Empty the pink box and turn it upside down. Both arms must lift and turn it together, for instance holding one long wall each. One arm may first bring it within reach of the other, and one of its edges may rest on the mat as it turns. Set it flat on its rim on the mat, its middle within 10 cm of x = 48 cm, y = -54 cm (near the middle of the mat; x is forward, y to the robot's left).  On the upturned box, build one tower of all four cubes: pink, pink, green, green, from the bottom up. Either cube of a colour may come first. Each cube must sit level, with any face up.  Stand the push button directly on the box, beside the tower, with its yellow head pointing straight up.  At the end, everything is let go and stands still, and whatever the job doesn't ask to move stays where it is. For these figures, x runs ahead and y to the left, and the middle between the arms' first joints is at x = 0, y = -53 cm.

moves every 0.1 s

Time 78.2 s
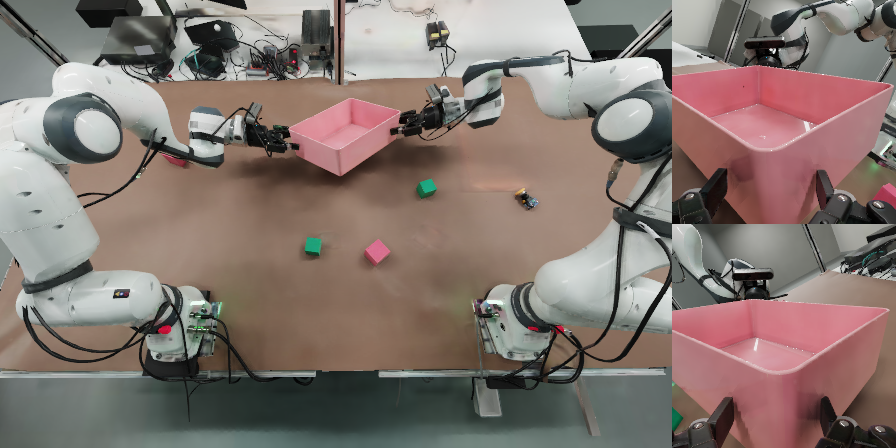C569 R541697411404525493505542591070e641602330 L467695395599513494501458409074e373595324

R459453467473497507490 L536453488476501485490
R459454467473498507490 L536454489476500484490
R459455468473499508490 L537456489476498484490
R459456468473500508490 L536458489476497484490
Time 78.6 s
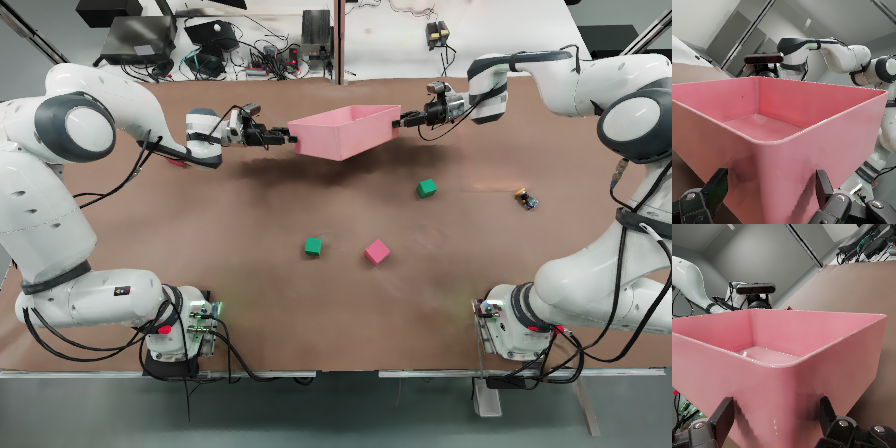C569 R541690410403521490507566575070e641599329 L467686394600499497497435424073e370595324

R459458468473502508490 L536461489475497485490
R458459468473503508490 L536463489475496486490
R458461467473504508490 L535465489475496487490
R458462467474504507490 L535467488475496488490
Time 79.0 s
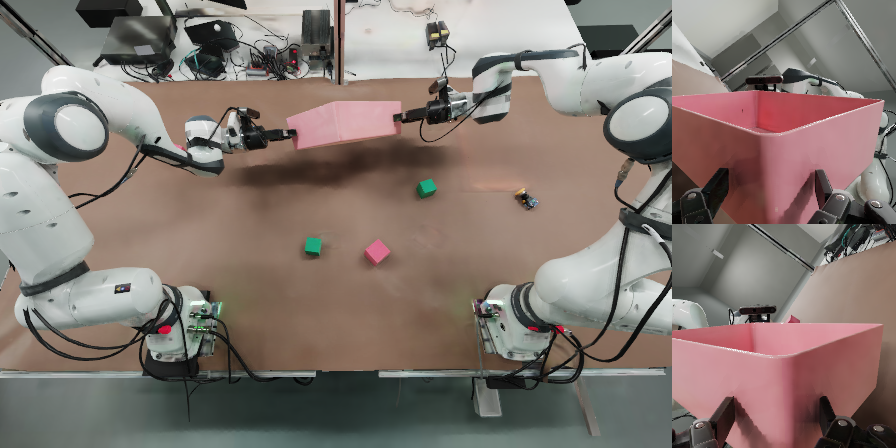C569 R541685409401516494510582556069e642597327 L467681394599488506494418444072e368594323

R457465465474504506490 L536471487475496489490
R457467465474504506490 L536473487475496489490
R456470465474505505490 L535477486475495490490
R456473464474505504490 L535480486475495491490
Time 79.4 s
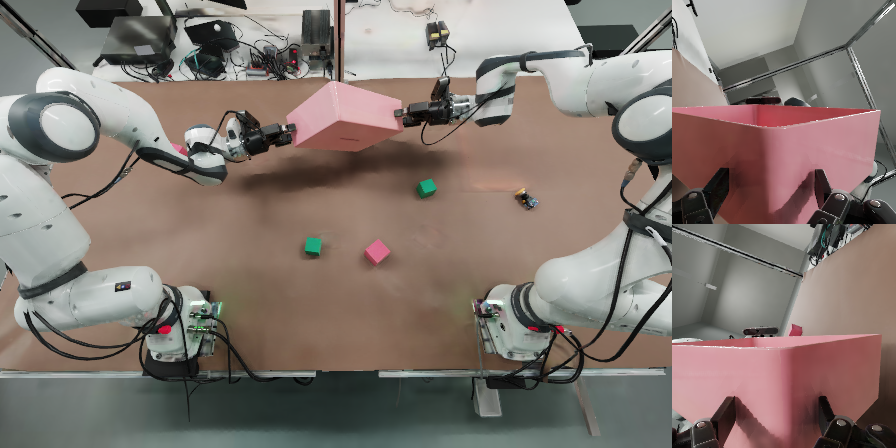C569 R542683408401513500512594533067e642594325 L467678394596481520489407466071e367591321

R457474464474505503490 L534482485475496492490
R458474466474506502490 L535483483475497493490
R459470467474506501490 L536479483475497494490
R460467466474506501490 L537475483475497495490
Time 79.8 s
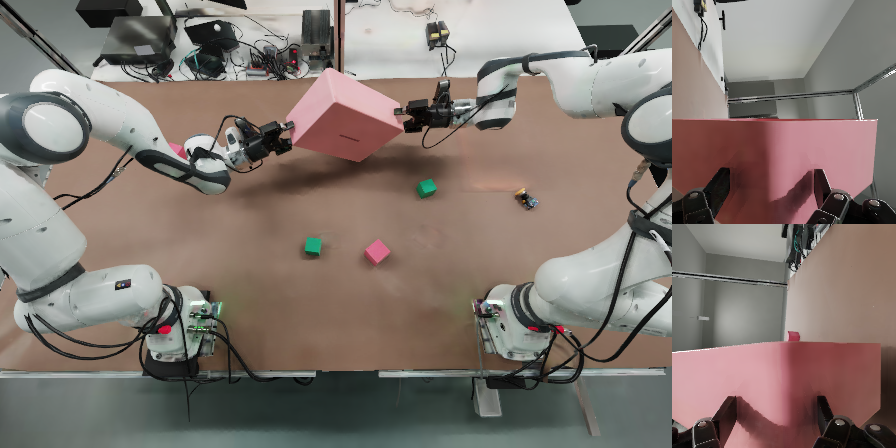C569 R542682407401515506516598508066e642590322 L466677394592482535484402491071e366587318

R460466466475505500490 L538474483475497496490
R459467465475505499490 L538474481475498497490
R459471465475505499490 L539477480476499497490
R459474465475505498490 L539479478476500497490
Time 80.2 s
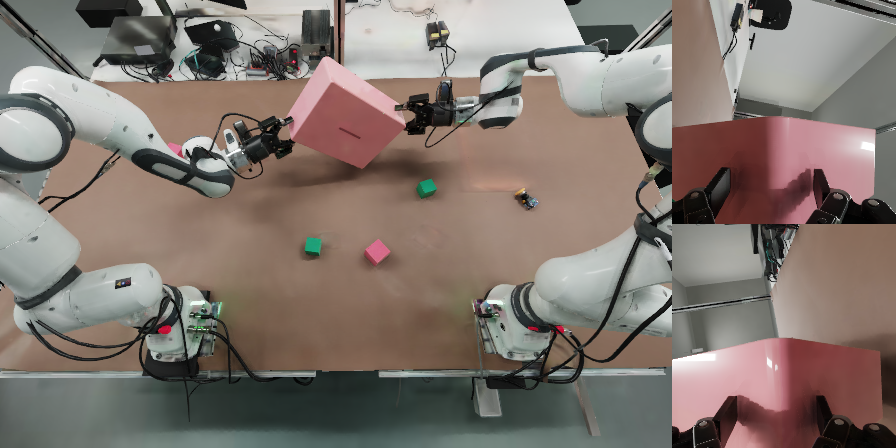C569 R542680406403522512520597483065e640585317 L466675394587490549479404517070e368580311

R459478466475504498490 L540483478476500498490
R459480467474504498490 L541485479476501498490
R459484469474504497490 L542487479476502498490
R459486470474503497490 L542489479476502497490
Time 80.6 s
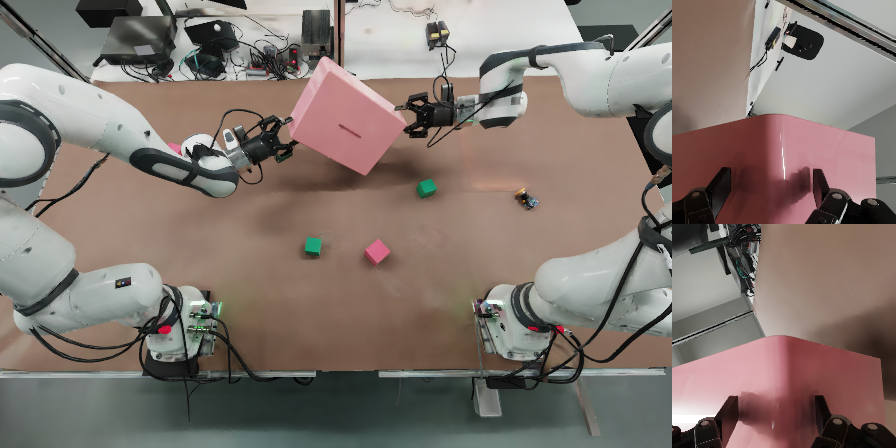C569 R543680405406531514523588458063e638581313 L465676394582504557475412541069e371575304

R459489469474501496490 L543492479476503497490
R459492469474500496490 L545494480477504497490
R460495471474500496490 L546496481477504497490
R460498474475500495490 L548497483477505496490
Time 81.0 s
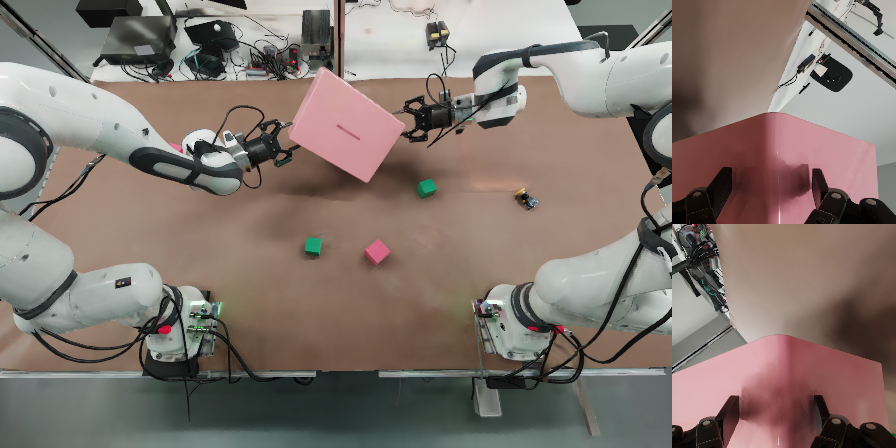C569 R543684402409541510526573437062e636580312 L464682392578520559473427562068e373572299

R461501477475500495490 L550498485477505495490
R461502480474499496490 L551498488478506494490
R461506483474498497490 L552499490478507492490
R461510485473498498490 L554502493479509490490
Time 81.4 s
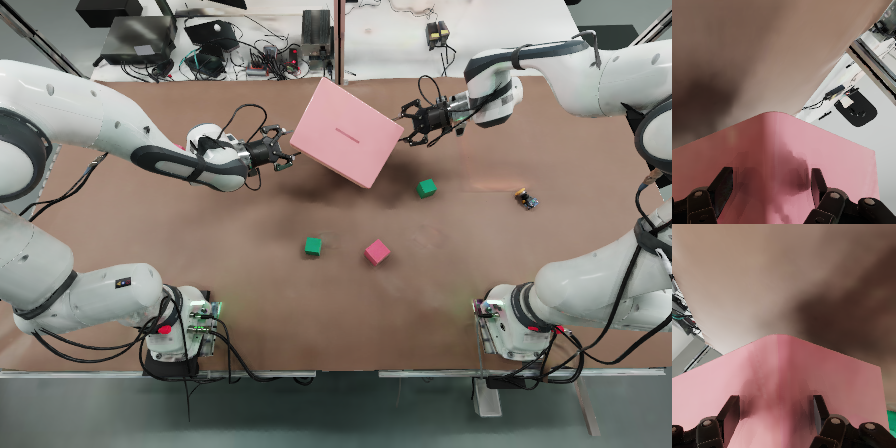C569 R543689399414550501530553421061e634581314 L464688389576535554469446578066e374572299

R460515486473498500490 L554507495479509489490
R460519487472498502490 L555511498478509488490e498528540
R460526488472498502490 L556518499479509488490
R459531490473498503490 L556524501479508487490
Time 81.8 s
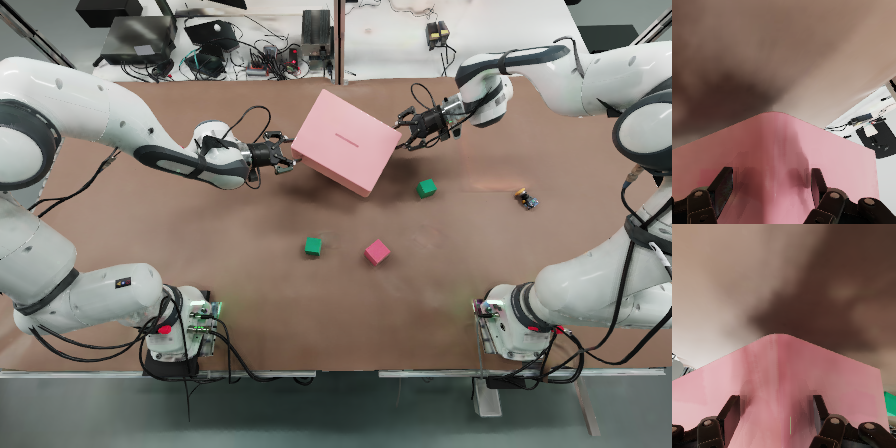C569 R543697397416554491531533411061e633586319 L464696388577544545468465588066e372575304

R458523492479498503490 L556516502485508488490
R458524493480498503490 L556518503486507488490
R458524493481498503490 L556519503486507488490
R458515492484499503490 L556510503489507488490
